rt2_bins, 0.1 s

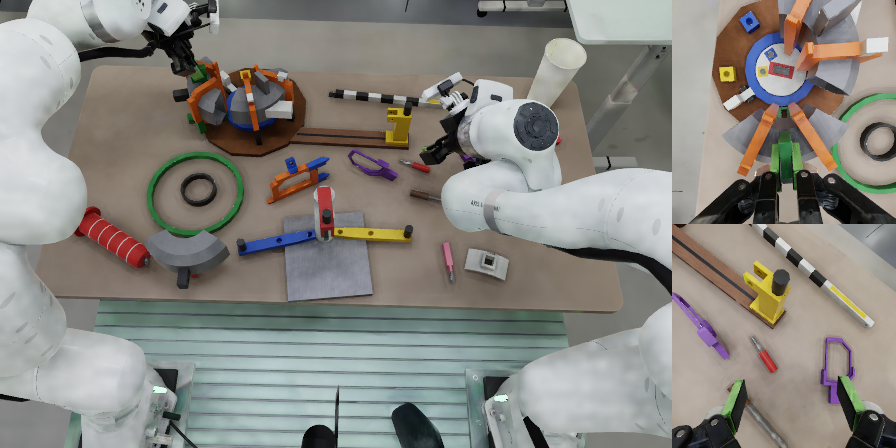R 485 -217 133, 52 19 -83, 60 -78 20, 82. L 615 297 166, 6 -26 -96, -97 -24 0, 13. Camera -150 0 1036, 44 0 -90, 2 -100 1

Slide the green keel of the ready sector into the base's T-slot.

0 128 128 128 128 128 128 1 129 126 128 125 128 128 255
